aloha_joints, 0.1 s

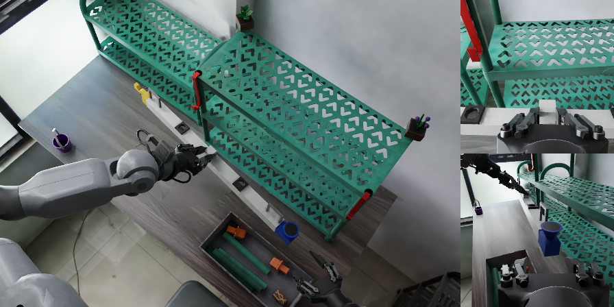R joints -43 27 -13 109 47 -12 -31, 444 -46 220, 33 85 -42, 93 -37 -3, 64. L joints 46 -14 2 -113 -85 29 -25, 533 328 232, 76 -12 -64, -15 -99 2, 26. Camera 155 -40 1320, 34 27 -90, 62 -79 0
[0.795, -0.245, 0.037, -1.978, -1.482, 0.511, -0.440, 0.29, -0.751, 0.470, -0.227, 1.894, 0.823, -0.202, -0.536, 0.71]

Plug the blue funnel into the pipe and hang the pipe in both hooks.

[0.743, -0.308, 0.023, -2.045, -1.532, 0.573, -0.566, 0.00, -0.723, 0.416, -0.154, 1.907, 0.867, -0.262, -0.579, 0.72]
